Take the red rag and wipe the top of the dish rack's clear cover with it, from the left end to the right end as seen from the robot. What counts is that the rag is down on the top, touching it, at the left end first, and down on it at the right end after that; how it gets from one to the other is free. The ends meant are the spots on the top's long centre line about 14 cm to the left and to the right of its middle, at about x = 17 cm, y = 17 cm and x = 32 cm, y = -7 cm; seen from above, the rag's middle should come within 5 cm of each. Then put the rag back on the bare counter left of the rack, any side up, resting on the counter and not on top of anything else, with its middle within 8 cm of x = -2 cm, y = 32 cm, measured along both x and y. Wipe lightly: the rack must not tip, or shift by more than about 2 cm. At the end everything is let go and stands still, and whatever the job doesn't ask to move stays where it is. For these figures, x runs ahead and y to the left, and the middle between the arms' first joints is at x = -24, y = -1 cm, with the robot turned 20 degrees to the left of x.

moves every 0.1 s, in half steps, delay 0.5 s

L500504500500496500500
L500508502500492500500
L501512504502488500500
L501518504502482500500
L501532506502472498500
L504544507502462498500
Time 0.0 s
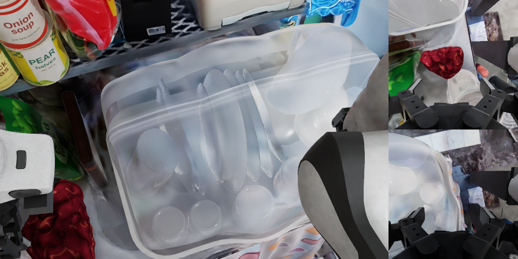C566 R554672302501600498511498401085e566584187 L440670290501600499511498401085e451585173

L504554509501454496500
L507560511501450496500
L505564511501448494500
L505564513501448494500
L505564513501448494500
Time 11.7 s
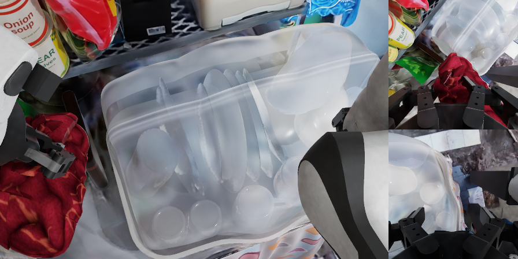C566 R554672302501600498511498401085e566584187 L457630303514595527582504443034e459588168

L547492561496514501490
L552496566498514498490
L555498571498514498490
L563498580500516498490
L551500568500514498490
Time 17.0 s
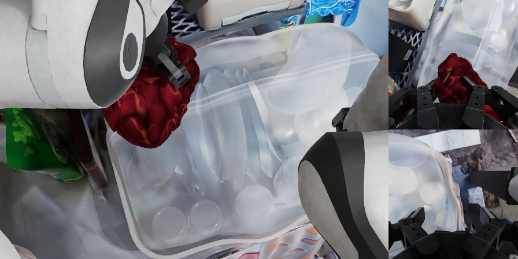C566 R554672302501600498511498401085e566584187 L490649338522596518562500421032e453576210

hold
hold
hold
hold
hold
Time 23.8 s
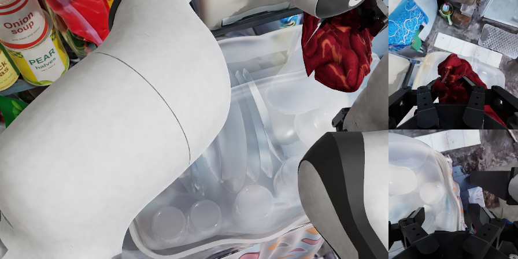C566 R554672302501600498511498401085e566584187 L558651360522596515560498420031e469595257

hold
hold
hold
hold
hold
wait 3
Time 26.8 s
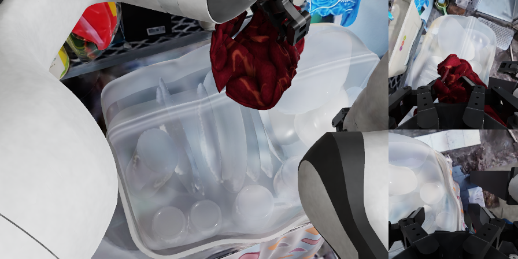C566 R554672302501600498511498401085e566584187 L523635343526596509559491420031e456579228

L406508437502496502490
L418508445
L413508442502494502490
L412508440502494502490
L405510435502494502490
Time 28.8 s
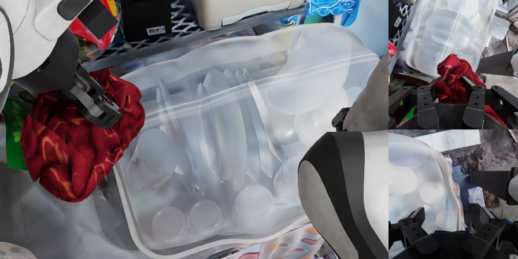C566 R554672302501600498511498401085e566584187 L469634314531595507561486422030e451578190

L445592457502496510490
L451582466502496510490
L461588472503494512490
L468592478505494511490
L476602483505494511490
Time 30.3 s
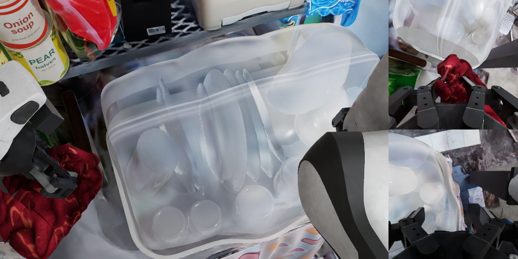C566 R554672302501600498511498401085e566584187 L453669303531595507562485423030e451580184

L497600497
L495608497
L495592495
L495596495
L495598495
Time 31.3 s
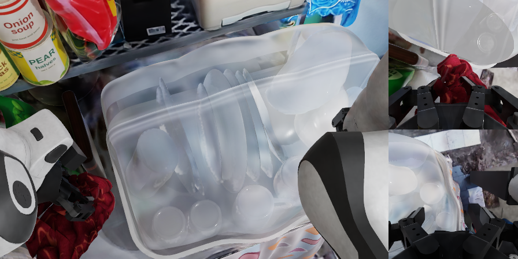C566 R554672302501600498511498401085e566584187 L454699304531595508562485423030e448577200

L494584485497500507490
L498582482495500507490
L503572479495502505475
L508562480495502503481
L521558477492504502489
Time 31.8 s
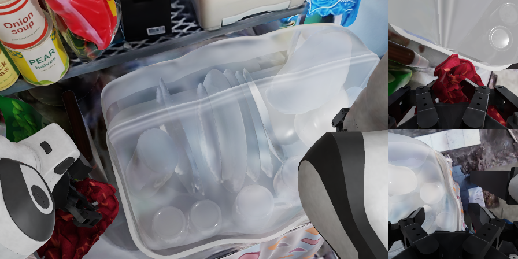C566 R554672302501600498511498401085e566584187 L453710305532594510563487423029e447576211

L524550480495504503500
L519542485
L500500500500500500500
L500500500
hold
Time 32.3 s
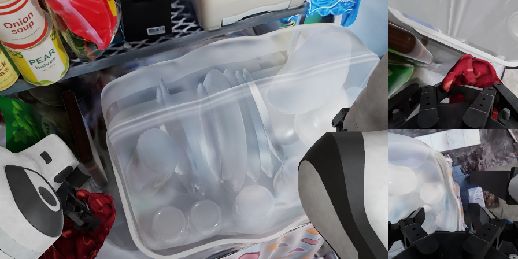C566 R554672302501600498511498401085e566584187 L450720305530595510564488424000e447577221

L499500496
L499500494
L499500494
L499500494
L499500494
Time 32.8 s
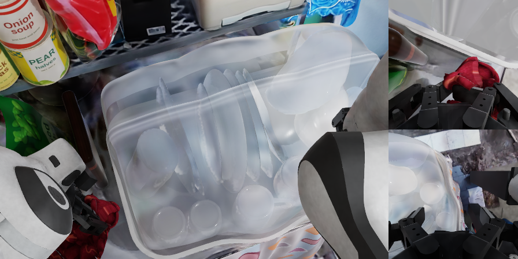C566 R554672302501600498511498401085e566584187 L452722305531595509563487423000e447577224

L499500494
L499500494
L497500495
L497500495
L497500495
L499500494
L499500494
L499500496
hold
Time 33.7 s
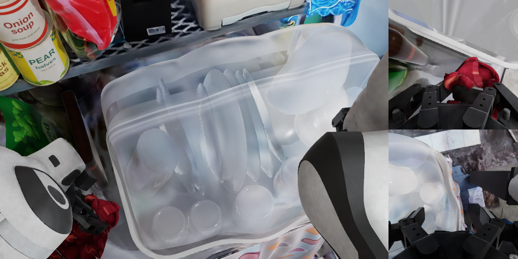C566 R554672302501600498511498401085e566584187 L452722305531595509563487424000e447577224

hold
hold
hold
hold
hold
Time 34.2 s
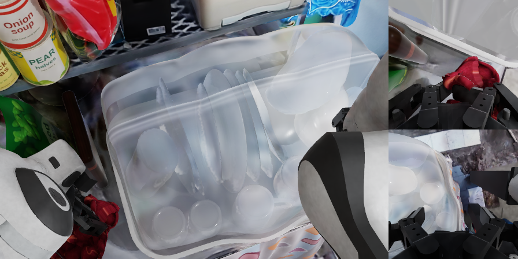C566 R554672302501600498511498401085e566584187 L452723304530595509564487424000e447577224

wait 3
L500494500500502500517
L500490500500502500517
L500488500500502500533
L500486500498502498521
L498484498498500498538
L496482499498500500527
L494482499498500500540
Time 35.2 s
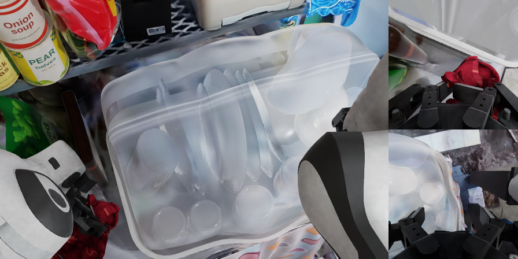C566 R554672302501600498511498401085e566584187 L452722304530595510564488424013e447577223

L493482497496500501533
L495482497496500501530
L493482497497498503519
L493486497497498503508
L495490497
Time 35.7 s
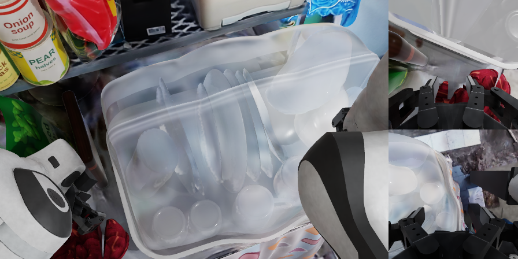C566 R554672302501600498511498401085e566584187 L452720305531594511563488423055e447577221

L495494497
L493496497
L493496497
L493496497
L494496499
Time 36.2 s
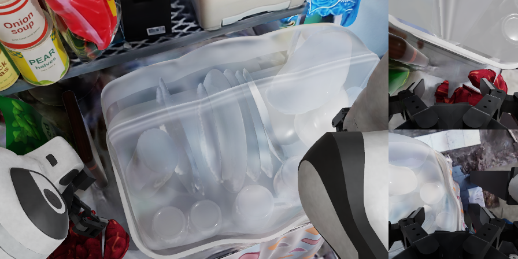C566 R554672302501600498511498401085e566584187 L452718305531594511563488423085e447576219

L496496501
hold
hold
hold
hold
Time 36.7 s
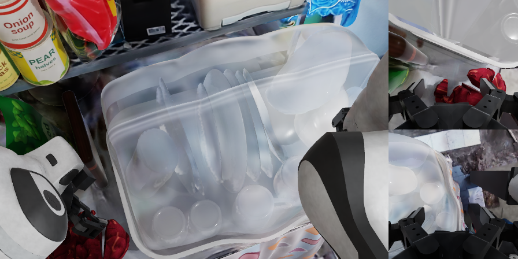C566 R554672302501600498511498401085e566584187 L452718304530595510563487424085e447576218

hold
L500484502
L500468502
L501438504
L499414504
L501388504
L500370502
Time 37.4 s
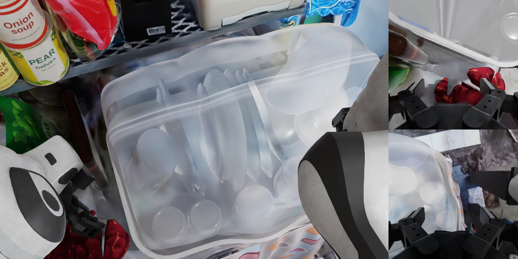C566 R554672302501600498511498401085e566584187 L452717304530595509563487424085e447576216

L502358502
L504356501
L504398501
L505444503
L505484503
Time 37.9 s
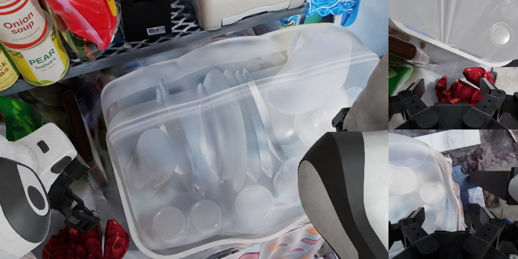C566 R554672302501600498511498401085e566584187 L451703304531595508563486424085e448576204

L505506503
L505512503
L505512505
L503510505
L501510506
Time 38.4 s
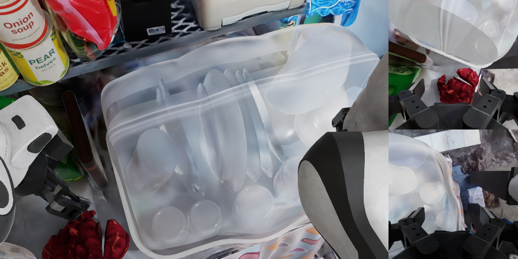C566 R554672302501600498511498401085e566584187 L451683304531595510564488424085e450579189

L499508506
L499504506
L500500508
L500498508
L501496506
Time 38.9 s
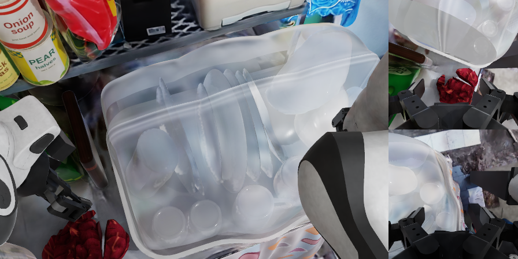C566 R554672302501600498511498401085e566584187 L452684303530595509563487424085e450579189

L503496505
L503496503
L503498503
hold
hold
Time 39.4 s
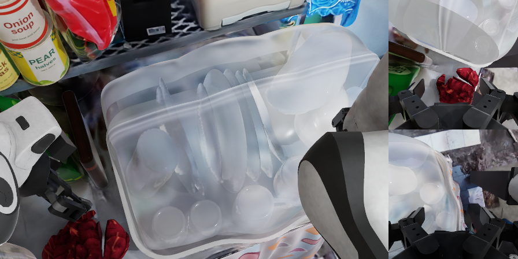C566 R554672302501600498511498401085e566584187 L452685304530595509564487424085e450578190

hold
hold
hold
hold
hold
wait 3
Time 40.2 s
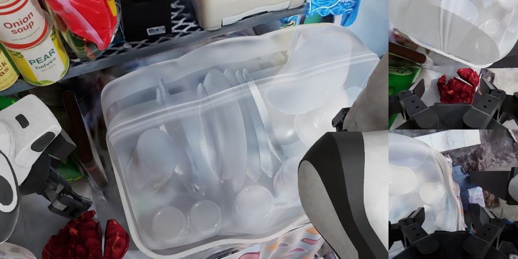C566 R554672302501600498511498401085e566584187 L452685304530595509564487424085e450578190

hold
hold
hold
hold
hold
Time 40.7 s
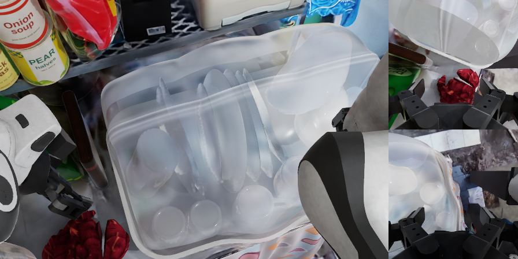C566 R554672302501600498511498401085e566584187 L452685304530595509563487424085e450578190

done
